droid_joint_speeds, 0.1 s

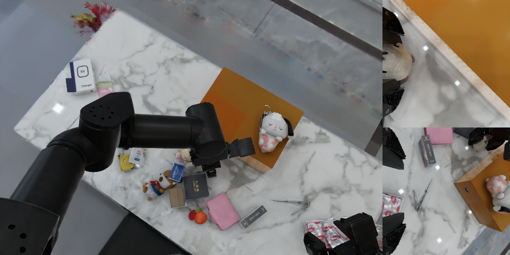R joints -34 -73 55 -123 -55 47 10, 374 -222 200, 28 41 -87, 82 -58 -1, 68. L joints -53 23 -84 -70 76 63 25, 395 133 15, 12 5 -99, -68 -73 -11, 47. Camera 185 57 1122, 24 16 -96, 55 -83 0

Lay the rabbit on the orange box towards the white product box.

[0.00, 0.00, 0.00, 0.00, 0.00, 0.00, 0.00, 0.17, -0.01, 0.02, 0.04, -0.06, 0.04, 0.04, 0.05, 0.52]
